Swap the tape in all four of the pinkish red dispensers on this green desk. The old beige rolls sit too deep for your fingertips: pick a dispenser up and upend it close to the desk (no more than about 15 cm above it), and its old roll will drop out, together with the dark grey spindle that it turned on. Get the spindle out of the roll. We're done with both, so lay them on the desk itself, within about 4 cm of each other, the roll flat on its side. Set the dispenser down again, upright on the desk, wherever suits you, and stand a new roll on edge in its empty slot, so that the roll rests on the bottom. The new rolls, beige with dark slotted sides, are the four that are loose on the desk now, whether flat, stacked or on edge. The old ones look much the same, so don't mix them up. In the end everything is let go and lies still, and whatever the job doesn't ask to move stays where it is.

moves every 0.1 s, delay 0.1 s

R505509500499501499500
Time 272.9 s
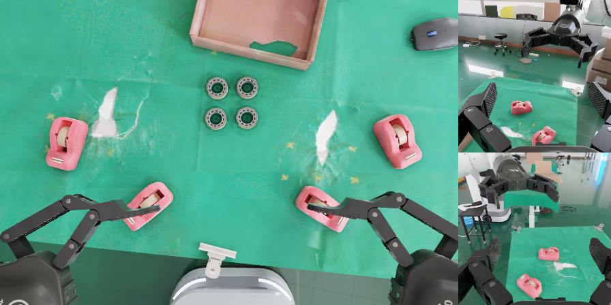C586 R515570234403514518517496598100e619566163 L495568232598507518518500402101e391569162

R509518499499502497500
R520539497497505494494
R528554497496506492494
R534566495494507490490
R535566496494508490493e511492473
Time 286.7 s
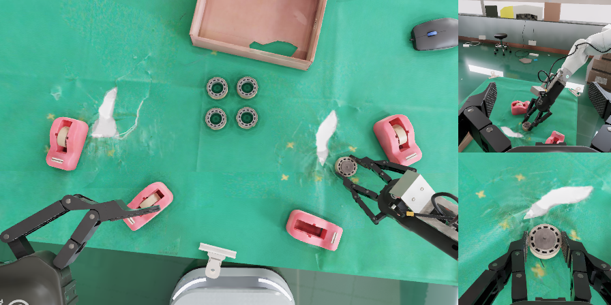C586 R561671256441565548563499578039e610579159 L495568232598507518518500402101e391569162

R500493501
R501486500
R502482499
R497485503
R493491507
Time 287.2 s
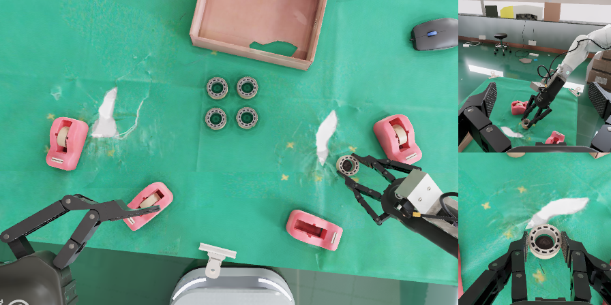C586 R560665257441564549563500577039e613577157 L495568232598507518518500402101e391569162

R490494509
R492494509
R492496507
R492498506
R493499506
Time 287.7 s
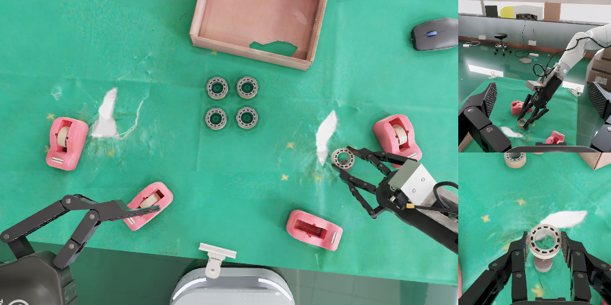C586 R556663260441565549563499577039e613576158 L495568232598507518518500402101e391569162

R493499506
R493499506
R493499505
R495499503
R497499501
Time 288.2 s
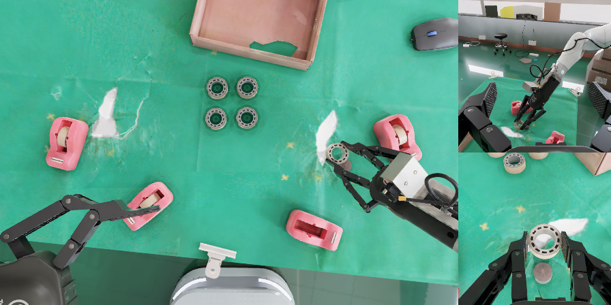C586 R554662263441565549563499577039e612576160 L495568232598507518518500402101e391569162

hold
hold
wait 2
R498505501 L500507503499499501500
R497510502 L499515507499498502500
R497517502 L498534515498495505492
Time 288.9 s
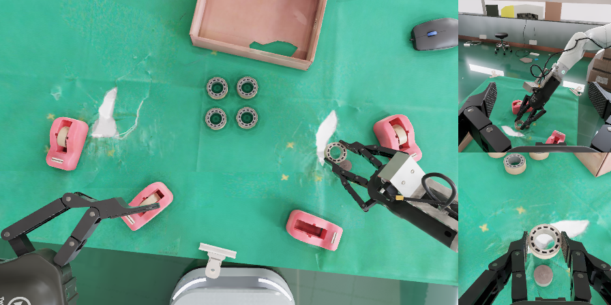C586 R553664263442565549563499578039e611577161 L495569233598508519519500402101e391569162

R497520501 L497549521496493508492
R496515501 L497559524495492509487
R496509501 L498560525496491509491
R498502502500500501514 L498561525496491509488e504508494
R499500501500500501513 L498561524496491509492
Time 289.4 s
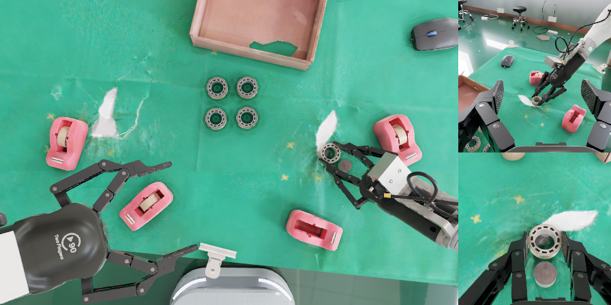C586 R553671263442565548563499578040e607580163 L493594245592523531532498405086e393572160

R499498502500500500511 L497561525496491509489
L497561525496491508492
R500487500 L498561525496491508490
R502475500 L498561526496490508494
R503470500 L499560526497490508500
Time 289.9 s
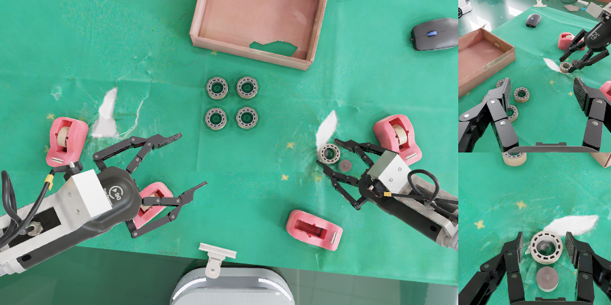C586 R551667264441565548563500578051e608579163 L491625258581539543548498412071e397578160

R505472499 L498560526497490508500
R504484499 L499557524496491508500
R504495499 L500554523497492508500
R502501499 L501537518499494505500
L503523512499496503500
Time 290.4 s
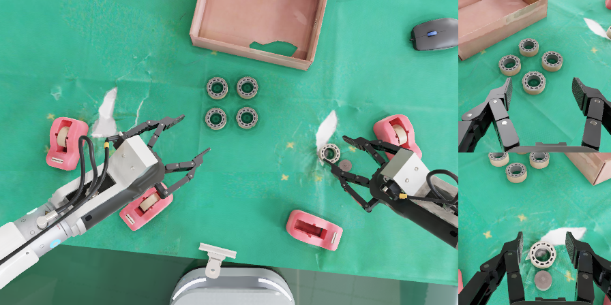C586 R552658264441565548563499578051e614575161 L488654270567553553562501421070e405585163

L502510506
L502503502
hold
hold
hold
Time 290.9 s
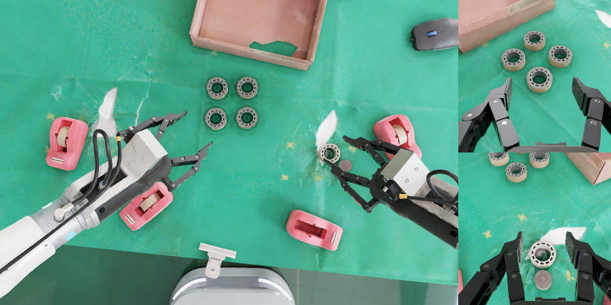C586 R552658264441565548563499578051e614575161 L489658273564554554564501423070e409586165

hold
L503505503
L505509505
L512518510500500499491
L518525515500500499491
L521524514499499498494
L521516512
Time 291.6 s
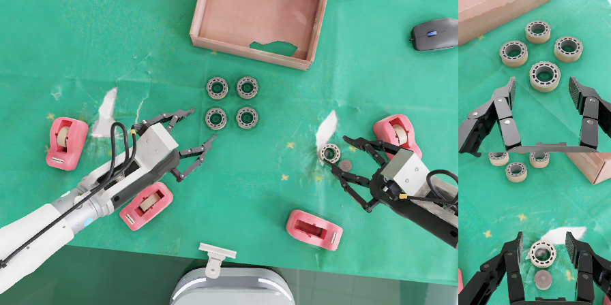C586 R552659264441565548563499578051e614575161 L491668277563555554564503423062e416589169

L514509508
L510505505
L506501503500500499471
L503500502500500499471
L501498501500500499479
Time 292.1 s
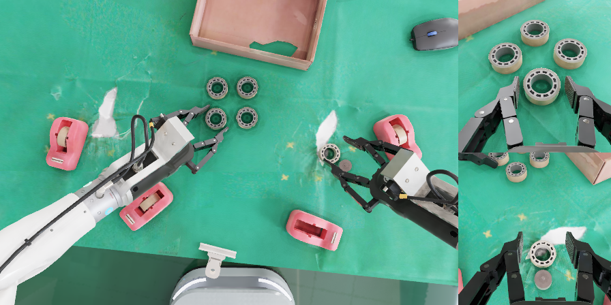C586 R552659264441565548563499578051e614575161 L496672279564554554564501423048e424591173

L500499501500500500491
L500499501500500500491
L499499501500500500491
L499494500
L499489500
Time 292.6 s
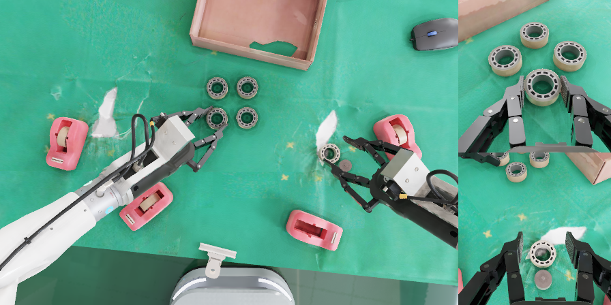C586 R552659264441565548563499578051e614574161 L497671280565554554564501423042e424591173

L505478492507508502490
L511471482513515504490
R498493496499498501500 L521467470521522505490
R496487492498497503500 L527467461529528506490
R492470484495493506493 L531469456531528503490
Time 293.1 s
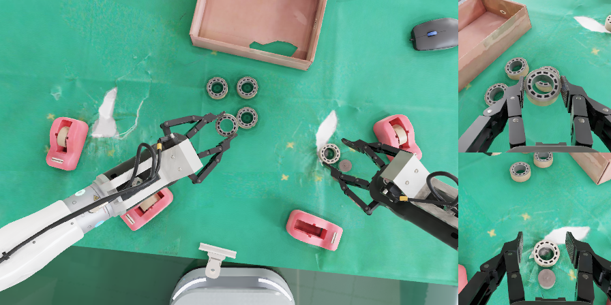C586 R551657262440565546561501579051e614573162 L504657272574545549541527413042e420591170

R488457476493490508493 L532467457531526502490
R486445474493488510488 L534465457533524500490
R485444472492487510492 L535464458535524499490
R484446473491487510494 L533466459535521498490
R483446476492488510500 L534462463535519496490
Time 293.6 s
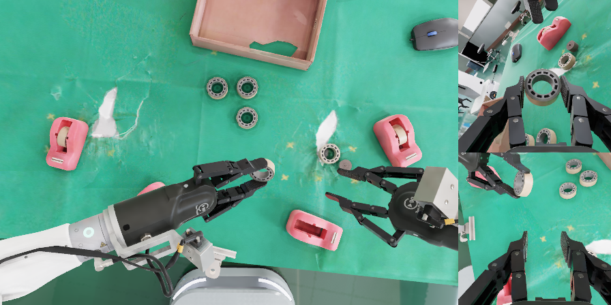C586 R545637247424560524544521587039e616564171 L520641249592524532501579438042e423593170

R485459483495491508500 L525473473525513496490
R490473490498494505500 L518481483516508496490
R494489495499497502500 L508489494508503498490
R497495500 L504495498e498499500
R498498501
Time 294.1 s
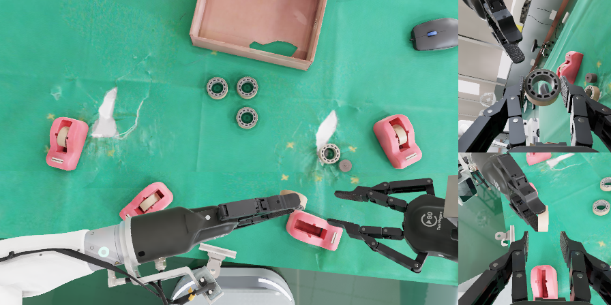C586 R541624241417554511532531590038e613557181 L529631239597511522496595469042e428592174

R498498501 L499502499
R498498501
hold
hold
hold
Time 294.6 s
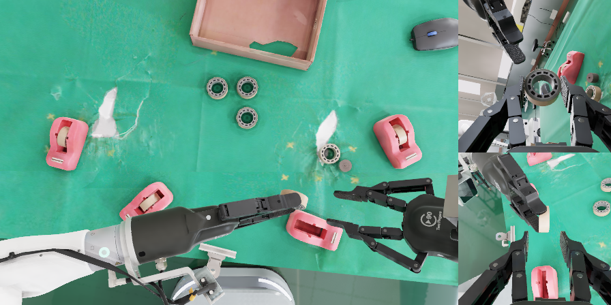C586 R541623241417554510531531590038e613558181 L529631239597511522496595469042e428592174

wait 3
R495504501
R491508501
R481514501500500500494
R474518502500500500494
R479515501500499500495e497506500
R487510500e499500502
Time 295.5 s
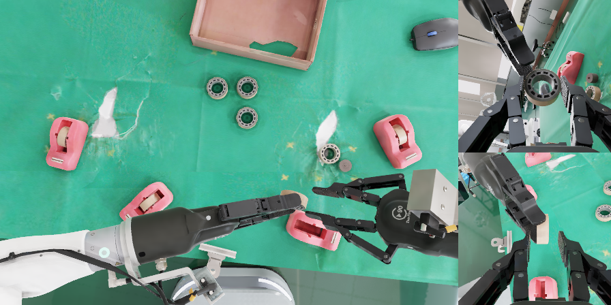C586 R533628242417554511531531590033e612561180 L529631239597511522496595469042e427592174

R495503502500500500474
R499500501500500500475
R500500499500500500483
R500500500500500500493
R500500500500500500493
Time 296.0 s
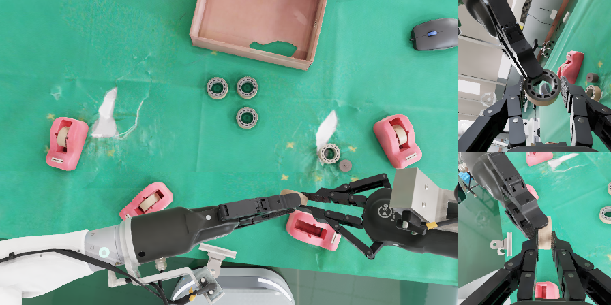C586 R531630242417554510531531590015e612561181 L529631239597511522496595469042e427592174

R500500500500500500493
L500500500500500500515
L500500500500500500515
L500500500500500500512
hold
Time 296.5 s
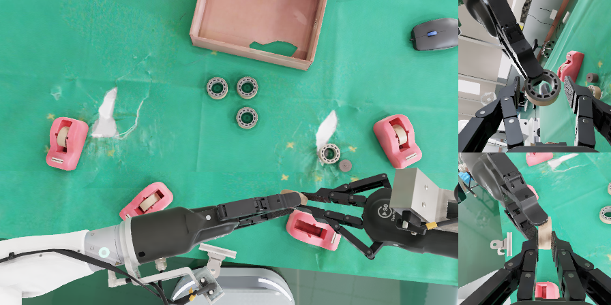C586 R531630242417554510531531590015e612561181 L529631239597511522496595469054e427592174

hold
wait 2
R504498499 L494499499
R508496499 L489499498
R519508488504500497490 L473498496495498500500
R526522477509500494490 L460498495491497500500
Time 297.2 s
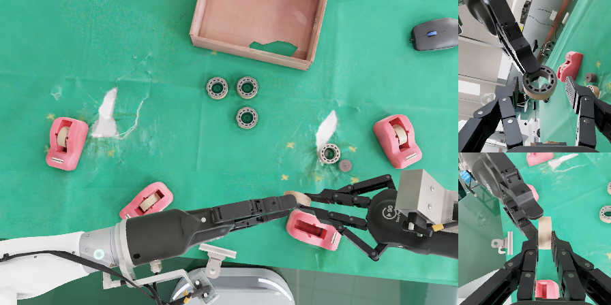C586 R532629242417554511531529591015e613561178 L526630238597511522497594467055e425591172

R536541463512501490490 L444501496479491499505e456492470
R540550457514501487490e532494428 L436503498466486497500e448488457
R536551458511501488490e523491440 L430507495462483496506
R530547464508501490490 L429509495463482496500
R515532481504501494490 L429508495463481494505
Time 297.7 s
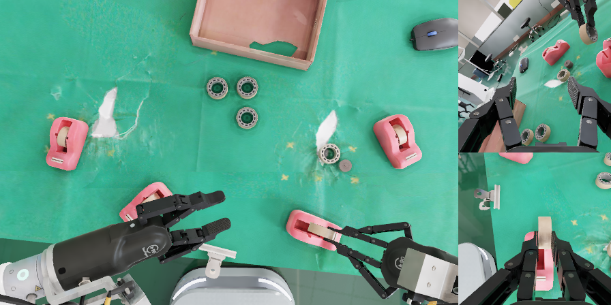C586 R546647226426563524532501595015e625560153 L500629237593517533514566426061e406587157

R503519491 L429507495464481493500
R498506501 L433506495466481492500
R498503499 L438504496469481492500
R501502500 L455504496478486494500
L469504496487491497500
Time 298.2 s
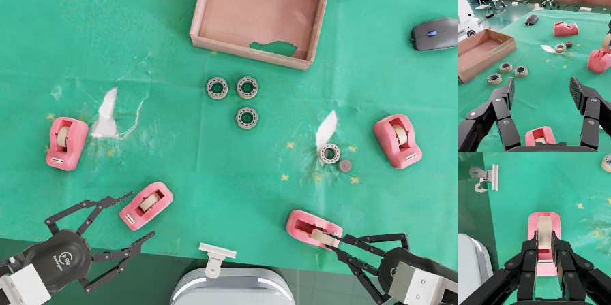C586 R548653223428565526533499594015e626561148 L469631236583528549548510413065e391575141

L486502498494496498500
L494501500
hold
hold
hold
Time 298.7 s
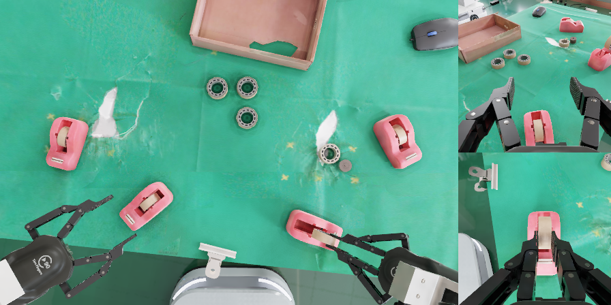C586 R548654223429565526533499594015e626561148 L463632235581530551553501415065e388571139

hold
R500502500
R500504500
R499504500
R498504500
R499503500
R499503500
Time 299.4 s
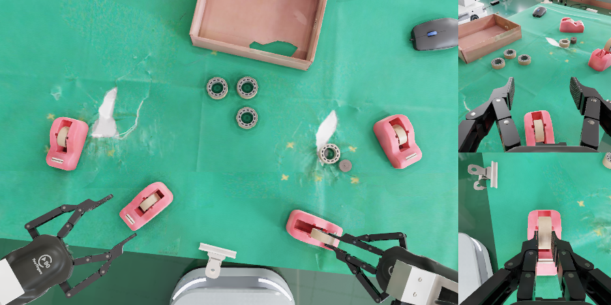C586 R548655223429565526533499594015e625562148 L463632235581530551553501415065e388571139

R499504500
R499505500
R499506501
R498507501
R497505501
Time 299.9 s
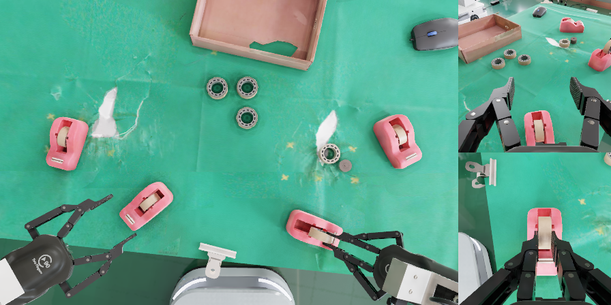C586 R548657223429565526533499594015e624564149 L463632235581530551553501415065e388571139

R497505501
R497506502
R497507501
R497506501
R497507501
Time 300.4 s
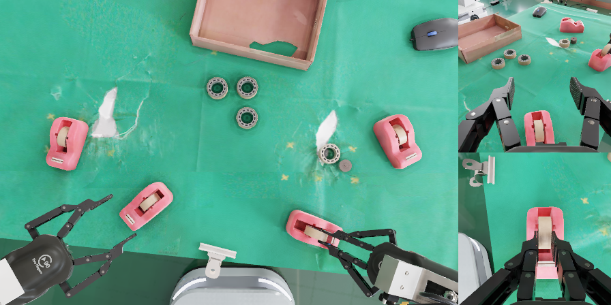C586 R546660223429565526533499594015e623566150 L463632235581530551553501415065e388571139

R497507502
R498504501
hold
hold
hold
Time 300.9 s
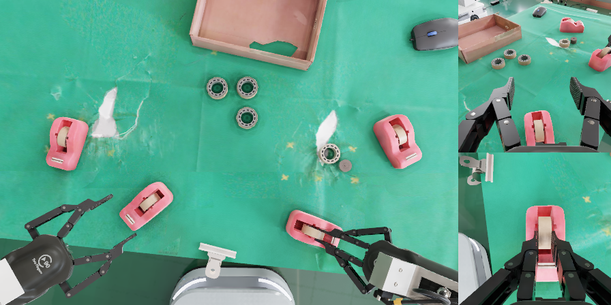C586 R545662224429565526533499594015e622567150 L463632235581530551553501415065e388571139

R500500500500500500516
R500500500500500500516
R501495500500500500513 L496510497498498503505
R503491499 L492520494496497505505
R511476498500501501500 L483540484491493510514
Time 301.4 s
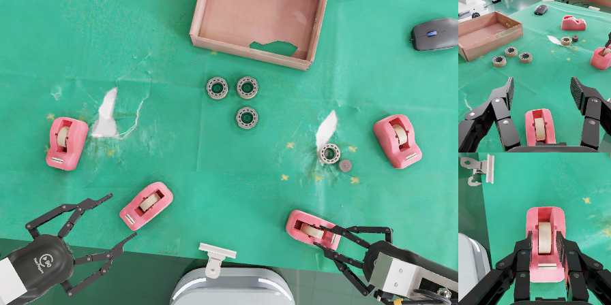C586 R545661224428565526533499594029e622567149 L462634235579532552554501416067e388570137

R517463498501502502500 L476555479488490515511
R517457511505507509525 L479550478489492513508
R513457522508511516525 L484536482493495509500
R509461524507512520528 L492517491497498504500
R503461524508511521515 L498506495
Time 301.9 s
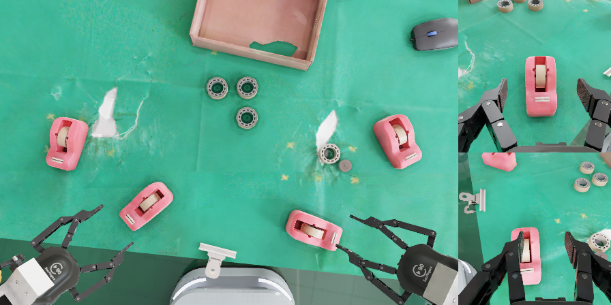C586 R552642230423551539543496590053e625563144 L454653229566552554564500423080e384564129

R500471519506508516509
R498481511503505511500
R498490506502502505500
R499495504
hold
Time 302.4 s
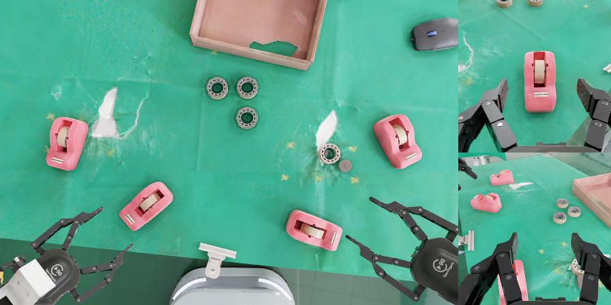C586 R553632236419532550552499585064e620571145 L454654228565553554564500423080e384563129

hold
hold
L502505502
L505509504500499501500
L510518511500498502492
L516524515499499502492
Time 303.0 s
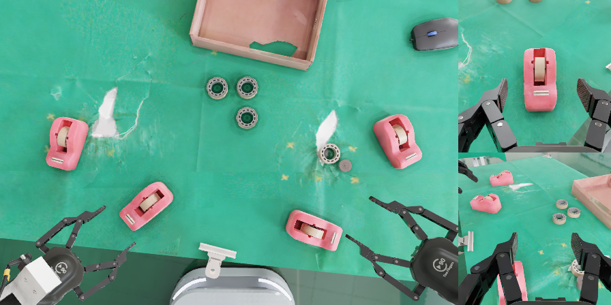C586 R553632236419531550552499585064e620571145 L455657229564554554565500424079e385565129

L512515512500500501494
L509510514
L509516512
L513519512
L513516512
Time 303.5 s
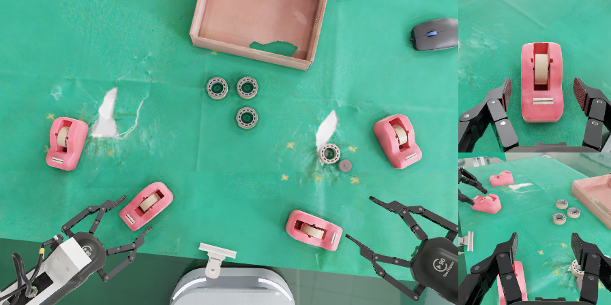C586 R553632236419531550552499585064e620571145 L460667233563556554565501424073e389573134

L510510510
L508506507
L504502504500499500463
L502500502500499500463
L501499500501500500473
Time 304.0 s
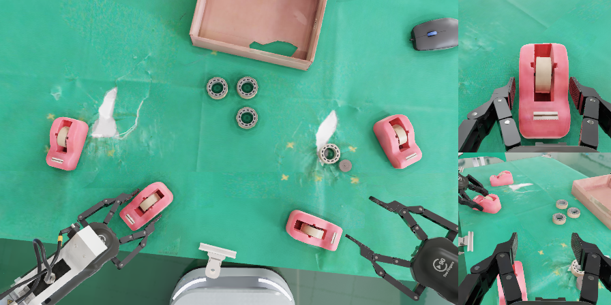C586 R553632236419531550552499585064e620571145 L463671236563556555565501424058e393578137

L500500500500500500484
L500501500500500500484
L500500500500500500484
L500495500
L500489500
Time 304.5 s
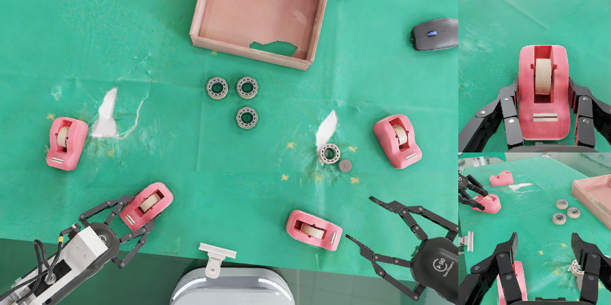C586 R553632236419531550552499585064e620571145 L464671236562556555565501424052e393577136

L500477500501502499490
L499469500501502498490
L498472501
L498480501
L497491500
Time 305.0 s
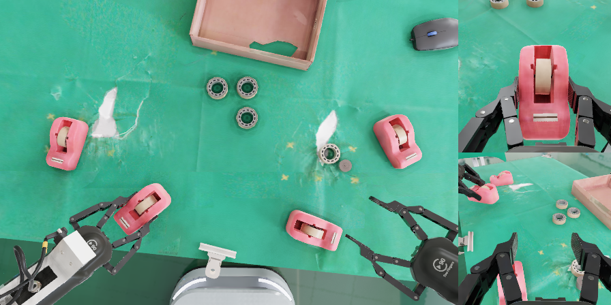C586 R553632236419531550552499585064e620571145 L464660236565554554564500423052e388571136

L499496501
L500499501
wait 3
L504498504497496494490
L507498508493492490490
L516496517484484479490
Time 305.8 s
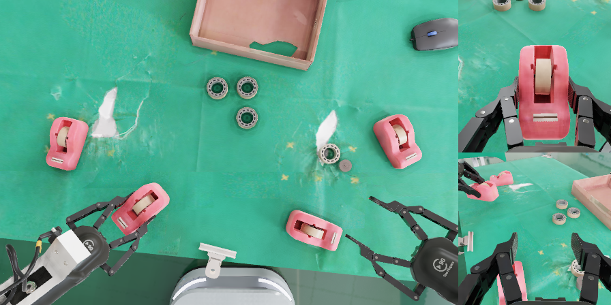C586 R553632236419531550552499585064e620571145 L464659237565553555567494426052e388571136

L523493524479478470490
L528491530477476464490
L531491529475476461490
L532490530474478460490
L532488530474480460490
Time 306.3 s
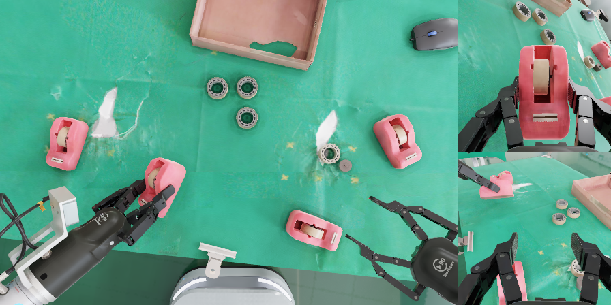C586 R553632236419531550552499585064e620571145 L473658248568539562566431471052e396581142

L529489528473482460490
L527490525472484460490
L521495519470485461490
L516496514468486461490
L509501508467488463490
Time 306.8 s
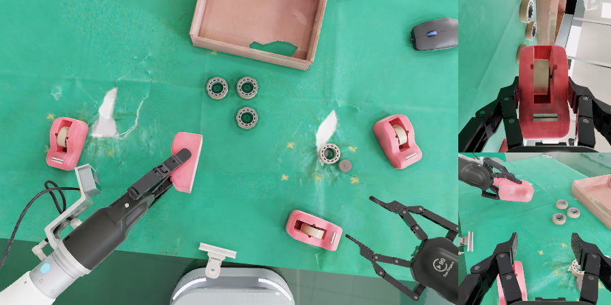C586 R553632236419531550552499585064e620571145 L484657259569525568502405532052e407590151

L505503505467489465490
L504501503476492475490
L504499502485495484490
L502499501493497492490
hold
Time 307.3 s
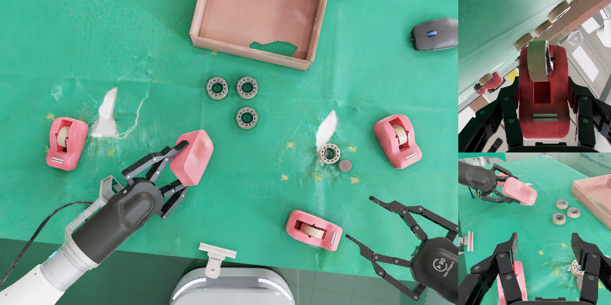C586 R553632236419531550552499585064e620571145 L486658260569523568456438565052e412591157

hold
hold
L502492499505502505490
L503484497510504510490
L499476493520508521490
